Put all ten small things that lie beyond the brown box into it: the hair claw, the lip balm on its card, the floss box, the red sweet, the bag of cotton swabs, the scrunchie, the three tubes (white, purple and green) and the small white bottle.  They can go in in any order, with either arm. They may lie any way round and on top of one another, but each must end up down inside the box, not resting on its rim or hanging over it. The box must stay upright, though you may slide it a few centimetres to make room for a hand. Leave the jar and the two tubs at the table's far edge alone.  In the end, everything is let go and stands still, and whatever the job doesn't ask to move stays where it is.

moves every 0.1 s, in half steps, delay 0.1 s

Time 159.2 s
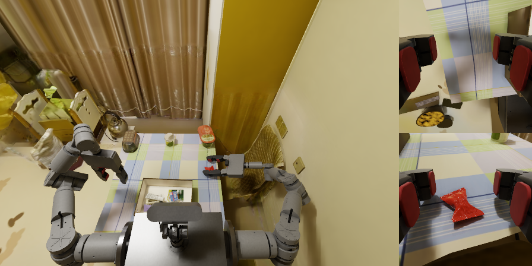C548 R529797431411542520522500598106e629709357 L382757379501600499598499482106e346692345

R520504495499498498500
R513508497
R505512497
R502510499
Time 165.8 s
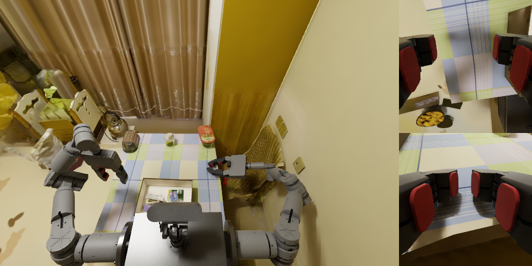C548 R532800430412543519521500598046e630709356 L382757379501600499598499482106e346692345

R500500500
hold
R502502500500500500513
hold
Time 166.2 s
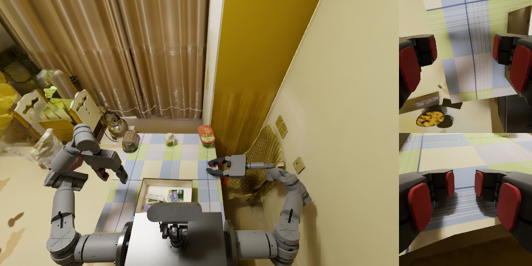C548 R532800430412543519521500598043e630709356 L382757379501600499598499482106e346692345

hold
R498500500500500500509
hold
hold
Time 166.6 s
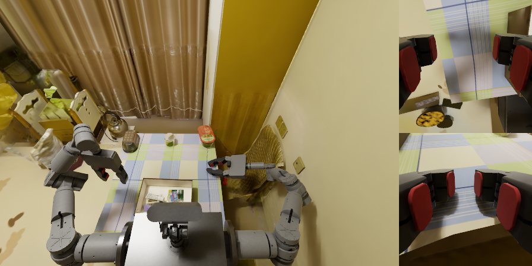C548 R532800430412543519521500598027e630709356 L382757379501600499598499482106e346692345

R500500500500500500511
R500500500500500500506
hold
R500498500500500500508
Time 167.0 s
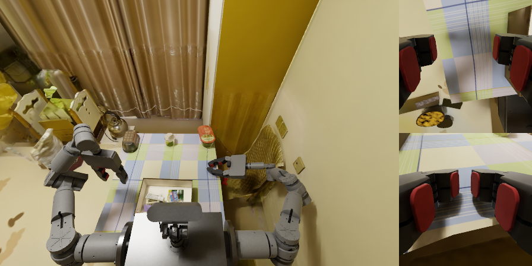C548 R532800430412543519521500598040e630709356 L382757379501600499598499482106e346692345

R500500500500500500508
hold
hold
R500500500500500500509
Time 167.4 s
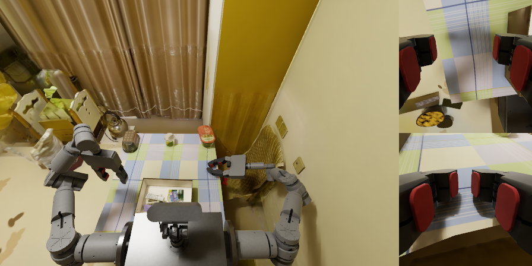C548 R532800429412543519521501598040e630709356 L382757379501600499598499482106e346692345

hold
hold
R500500500500500500513
hold
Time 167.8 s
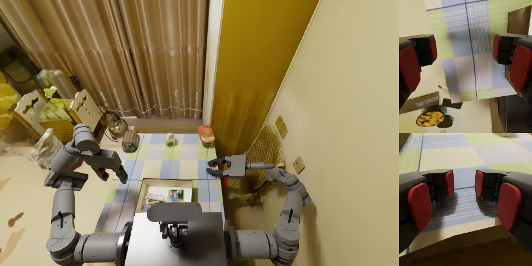C548 R532800429412543519521501598045e630709356 L382757379501600499598499482106e346692345

hold
R500498500500500500509
hold
hold
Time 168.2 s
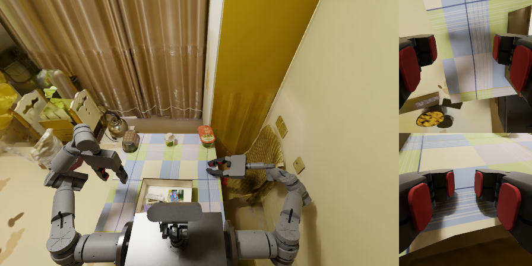C548 R532801429412543519521501598038e630709356 L382757379501600499598499482106e346692345

R500502500500500500509
R500500500500500500507
hold
R500500500500500500506
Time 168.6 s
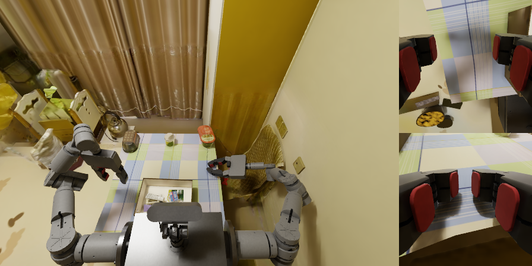C548 R532801429412543519521501598035e630709356 L382757379501600499598499482106e346692345

R500500500500500500508
hold
R500500500500500500506
R500500500500500500509
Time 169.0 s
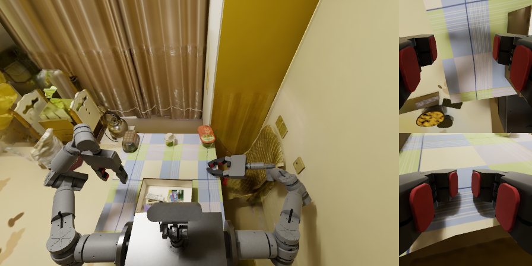C548 R532801429412543519521501598040e630709356 L382757379501600499598499482106e346692345

hold
hold
R500500500500500500512
hold
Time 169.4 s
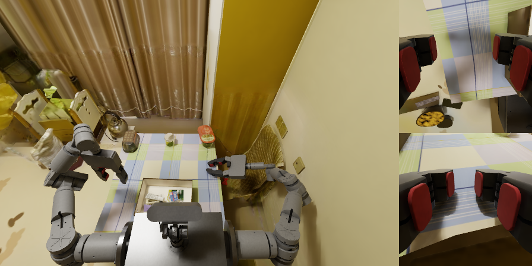C548 R532801429412543519521501598044e630709356 L382757379501600499598499482106e346692345

hold
R500500500500500500510
hold
hold
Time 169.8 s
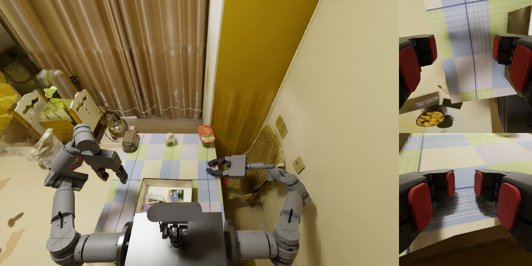C548 R532801429412543519521501598037e630709356 L382757379501600499598499482106e346692345

R500500500500500500509
R500500500500500500506
hold
R500500500500500500508
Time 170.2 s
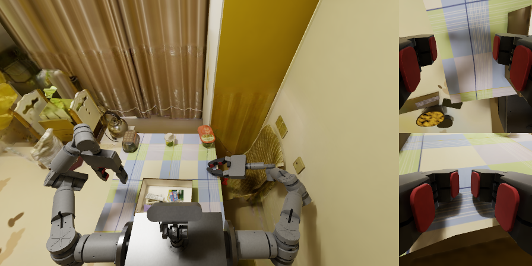C548 R532801429412543519521501598035e630709356 L382757379501600499598499482106e346692345

R500500500500500500508
hold
R500500500500500500505
R500500500500500500509
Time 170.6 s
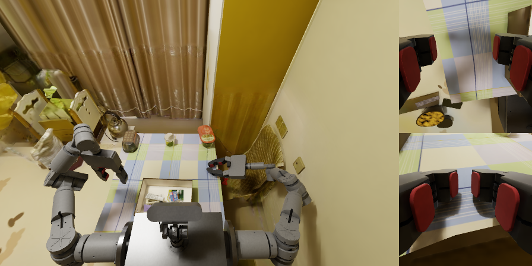C548 R532801429412543519521501598046e630709356 L382757379501600499598499482106e346692345

hold
hold
R500500500500500500512
hold
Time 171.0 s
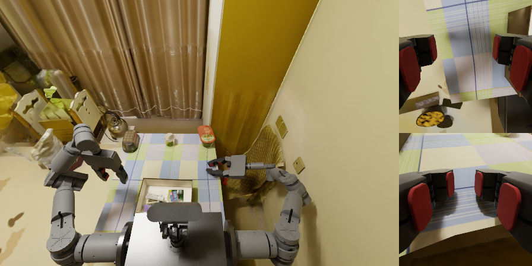C548 R532801429412543519521501598044e630709356 L382757379501600499598499482106e346692345

hold
R500500500500500500513
hold
hold
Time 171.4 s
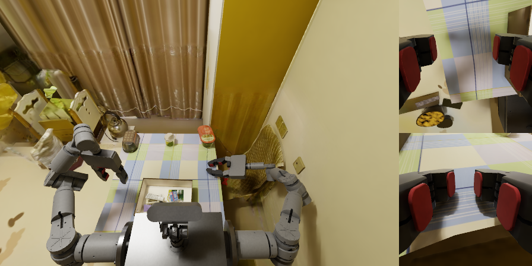C548 R532801429412543519521501598027e630709356 L382757379501600499598499482106e346692345

R500500500500500500509
hold
hold
R500500500500500500508
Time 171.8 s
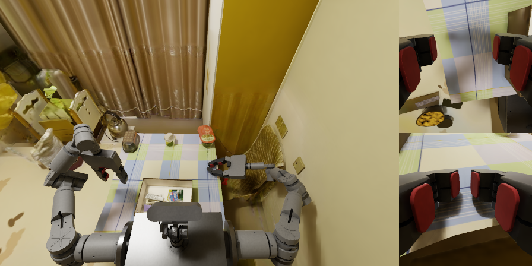C548 R532801429412543519521501598035e630709356 L382757379501600499598499482106e346692345

R500500500500500500508
hold
hold
R500500500500500500509
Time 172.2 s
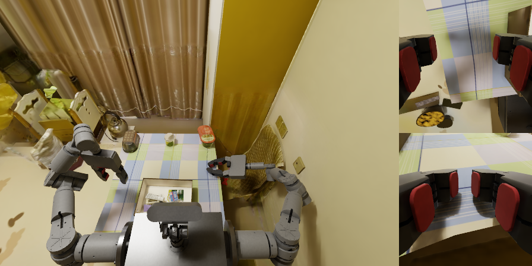C548 R532801429412543519521501598046e630709356 L382757379501600499598499482106e346692345

hold
hold
R502500500500500500512
hold
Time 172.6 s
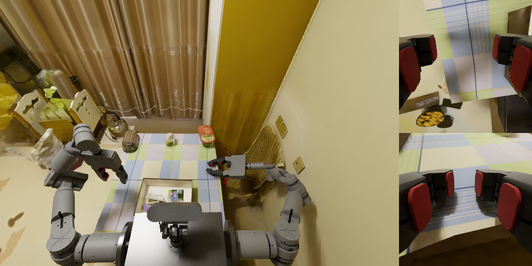C548 R532801429412543519521501598045e630709356 L382757379501600499598499482106e346692345

hold
R500500502500500500510
hold
hold
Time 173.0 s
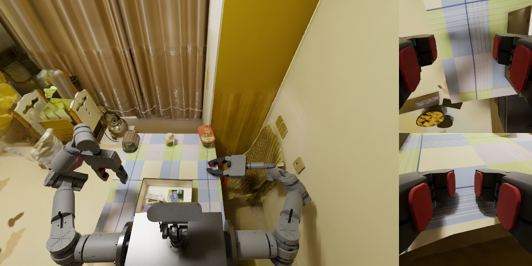C548 R532800430412543519521500598037e630709356 L382757379501600499598499482106e346692345

R500500498500500500507
R500500498500500500505
hold
R500500502500500500509
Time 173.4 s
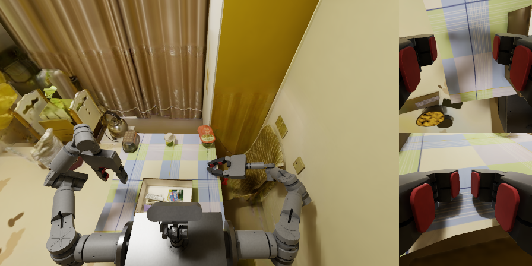C548 R532800429412543519521500598041e629709356 L382757379501600499598499482106e346692345

R500500500500500500508
hold
R501500502500500500506
R500500500500500500508
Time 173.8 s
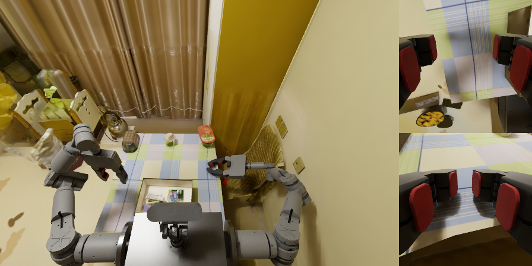C548 R532800429412543519521500598041e629709356 L382757379501600499598499482106e346692345

hold
R500500502500500500506
R500500500500500500509
hold
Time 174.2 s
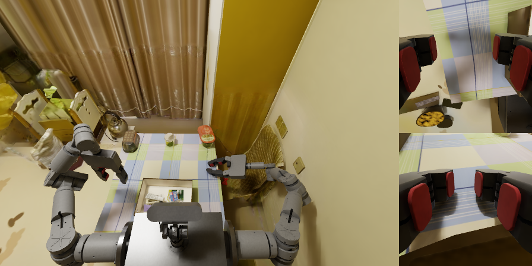C548 R532800429412543519521500598041e629709356 L382757379501600499598499482106e346692345

R501500502500500500505
R500500502500500500512
hold
hold
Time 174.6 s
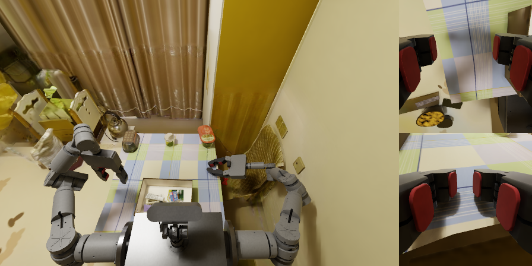C548 R532801430412543519521500598030e630708356 L382757379501600499598499482106e346692345

R500500500500500500511
R508486500498500491540
R515470499496500484540
R539456499490504467536
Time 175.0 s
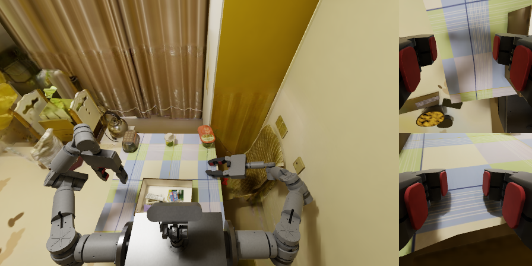C548 R532799428413547517520501598078e630702356 L382757379501600499598499482106e346692345

R563446505483510453530
R581460507480520446509
R590492502478530445500
R593496508483534451500
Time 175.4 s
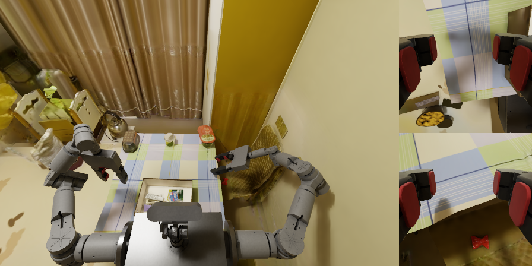C548 R548792429441579517537507593106e627670352 L382757379501600499598499482106e346692345

R589500506486536457500
R584510508488544466500
R579518507488552472500
R572526508492560484500
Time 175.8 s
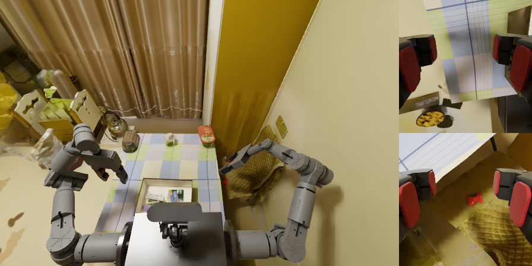C548 R567795429471593521567504575106e613653349 L382757379501600499598499482106e346692345

R566534508496564491500
R557534510499560496500
R551532510503554497500
R532522504502538499500
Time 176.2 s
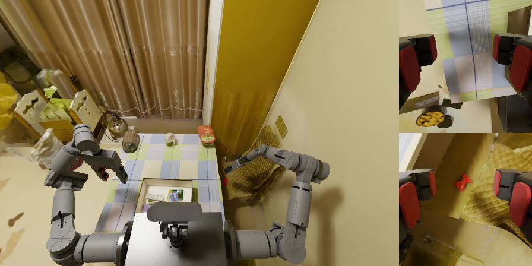C548 R580804430487595529592501539106e605650348 L382757379501600499598499482106e346692345

R520512503502522500500
R508506502500510500500
R503500505
Re510500500
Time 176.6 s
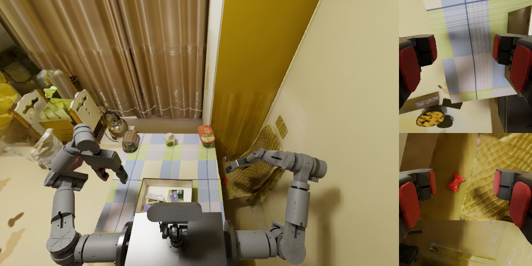C548 R583805431490595531596501529106e602649349 L382757379501600499598499482106e346692345

Re513500499
hold
hold
hold
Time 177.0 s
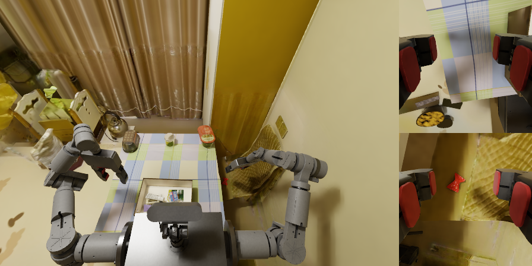C548 R583805431490595531596501529106e605650349 L382757379501600499598499482106e346692345

R502516500506502501500
R501530502512504503500
R502548507518506502500
R503566503519506505500
R504566509523508506500
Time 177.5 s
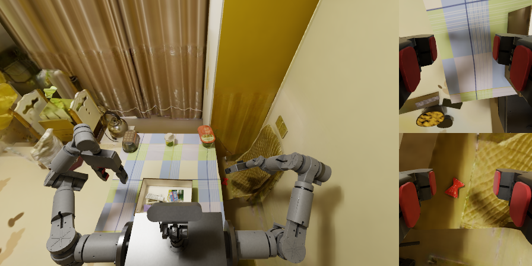C548 R583813431489591540597500526106e613656350 L382757379501600499598499482106e346692345

R506574501521508505500
R501574502519508505500
R498574501519506505500
R497574503520506503500
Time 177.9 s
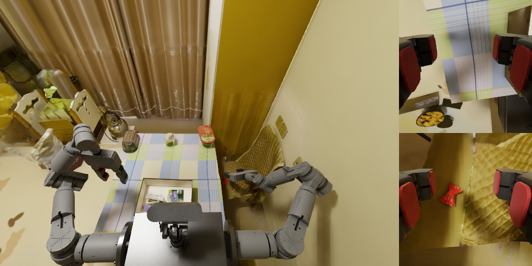C548 R583829433488582556598500520106e631682354 L382757379501600499598499482106e346692345

R486572505517504504500
R485566502514502503500
R481560502512500503500
R483548502510500502500
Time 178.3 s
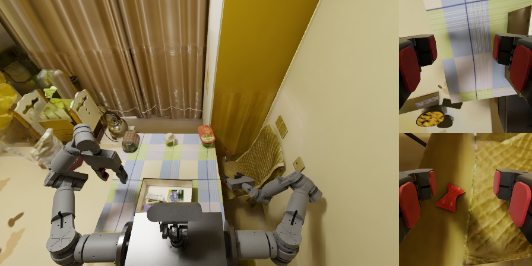C548 R581842434488575565598500518106e631700356 L382757379501600499598499482106e346692345

R487536503508502502500e471546507
R491526502e476528506
R493514502502500500500
R496506499
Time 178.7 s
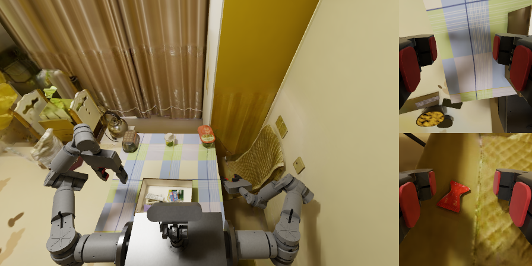C548 R578849435488572568598500517106e627710357 L382757379501600499598499482106e346692345

hold
hold
hold
R497510503
R494518507502502499500
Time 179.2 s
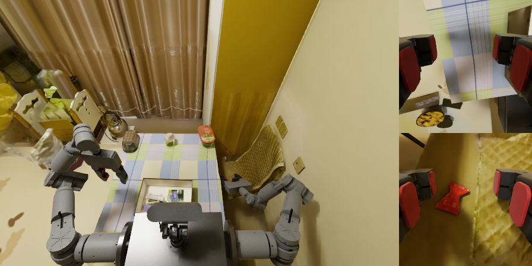C548 R579849435488572569599500517106e626711357 L382757379501600499598499482106e346692345

R492520506
R491522504502502500500
R491520504
R495518505502502500500
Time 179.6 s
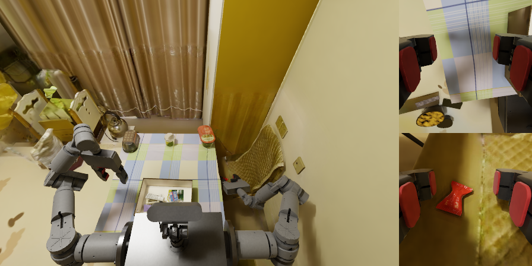C548 R576854436489571570599500516106e623716357 L382757379501600499598499482106e346692345

R493516502
R493512504502502500500
R496512501
R496508501
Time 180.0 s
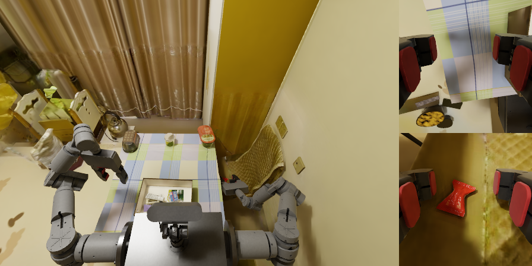C548 R575856437489570571599499515106e621720357 L382757379501600499598499482106e346692345

R498504501
R498504500
hold
hold
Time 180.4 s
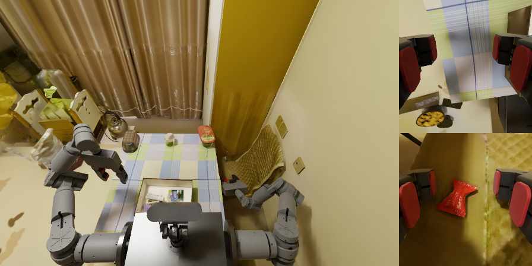C548 R575857437490569571599499515106e620721357 L382757379501600499598499482106e346692345

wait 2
R500502500502502500500
R500506500
R500506500
R500504500
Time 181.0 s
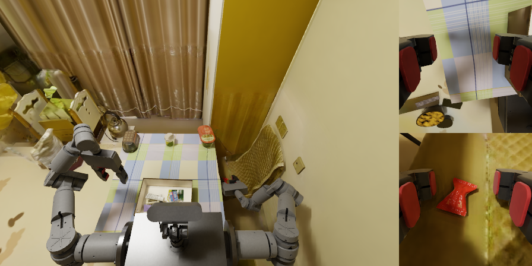C548 R575858437490569572599500514106e619722357 L382757379501600499598499482106e346692345

R500504500
R500504500
hold
R500504500
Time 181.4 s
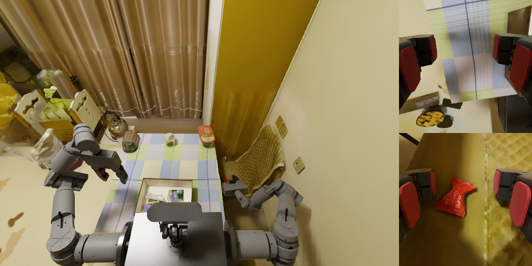C548 R575859438490569572599499514106e619723357 L382757379501600499598499482106e346692345

hold
hold
hold
hold
R498502500500502500481
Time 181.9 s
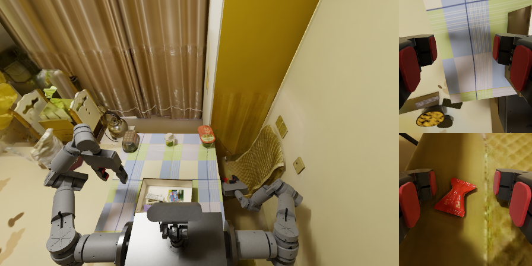C548 R576859438490569572599500513106e619723356 L382757379501600499598499482106e346692345

R500502500500502500481
R500504500500500500507
R500504500
hold
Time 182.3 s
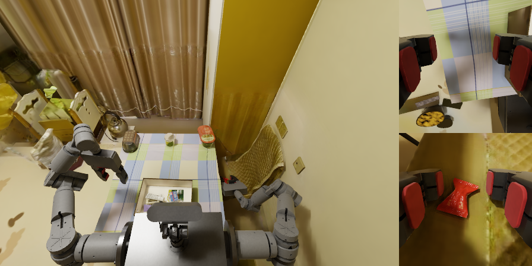C548 R575859438490568572599499514086e618724356 L382757379501600499598499482106e346692345

hold
hold
hold
R500502498500500500482
R500502498500500500482
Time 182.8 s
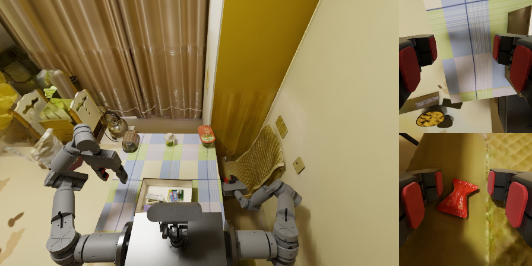C548 R575859438490568572599500514074e618724356 L382757379501600499598499482106e346692345

R500504498498500500508
R500504498
hold
hold
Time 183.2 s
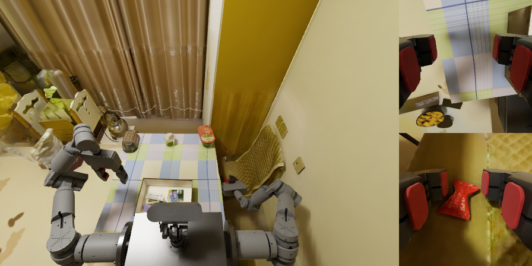C548 R574859438490569572599500513068e618724356 L382757379501600499598499482106e346692345

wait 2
R501500496
R502500492
R502498490
R502498490
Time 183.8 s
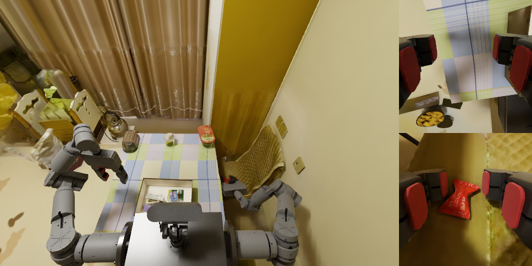C548 R575859437490568572599500513071e618724356 L382757379501600499598499482106e346692345

R500500492
R502500492
R502500490
R500500490
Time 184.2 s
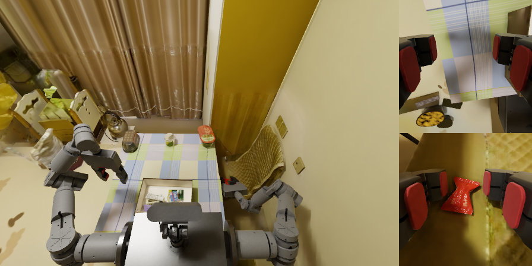C548 R575859435491569572599500513069e619724356 L382757379501600499598499482106e346692345

R501500496
hold
hold
hold
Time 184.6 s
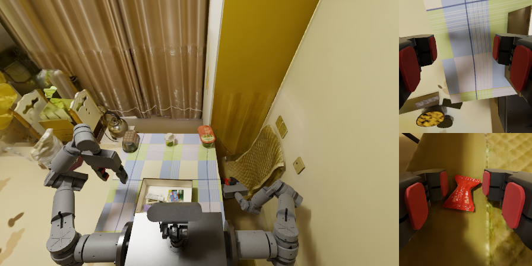C548 R575859434490569572599500513071e619724356 L382757379501600499598499482106e346692345

hold
hold
R500500498500500500491
R500500500500500500491
hold
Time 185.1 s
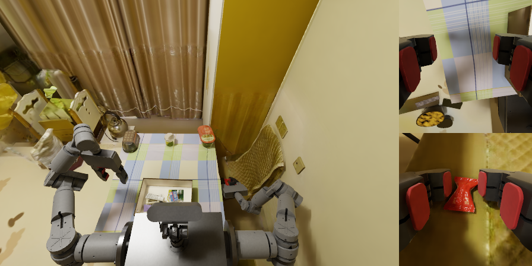C548 R575859434490569572599500513061e619724356 L382757379501600499598499482106e346692345

R500502500
hold
hold
hold
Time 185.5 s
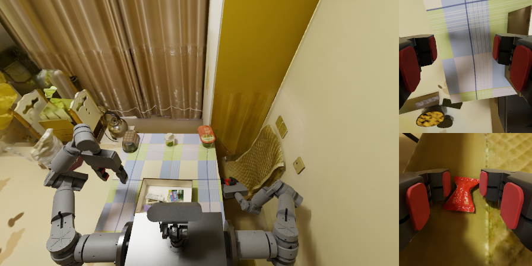C548 R575860434490569572599500513059e619724356 L382757379501600499598499482106e346692345

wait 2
R498496500500500500524
R500492500500500500525
R502486499510500502510
R501482494518500502500
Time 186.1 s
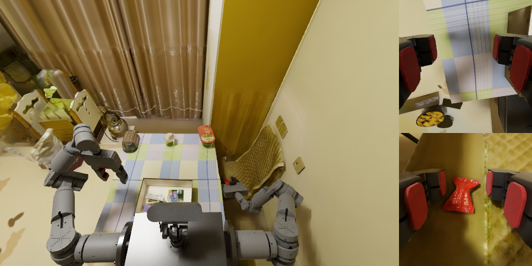C548 R576859434491568573599500513080e619725355 L382757379501600499598499482106e346692345

R500486492528498503508
R500494490536498505500
R502498492538500505500
R499500494538500505507
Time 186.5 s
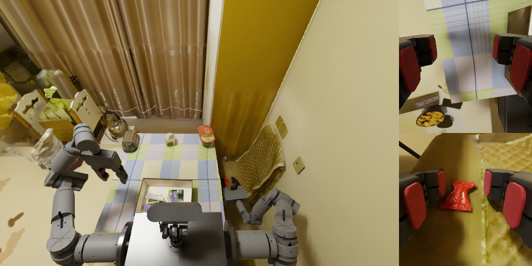C548 R577857432489551585599499513081e617740348 L382757379501600499598499482106e346692345

R499508489526498504500
R499510489514498501500
R497506495506500501508
R499504498
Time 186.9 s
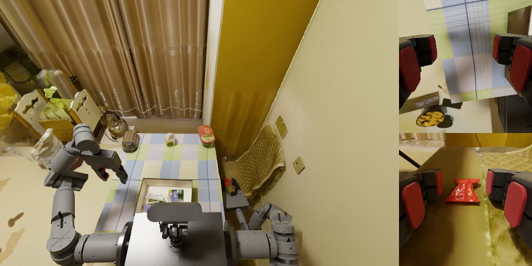C548 R577859430487536592599499514080e610755337 L382757379501600499598499482106e346692345

hold
R500498502500500500508
hold
hold
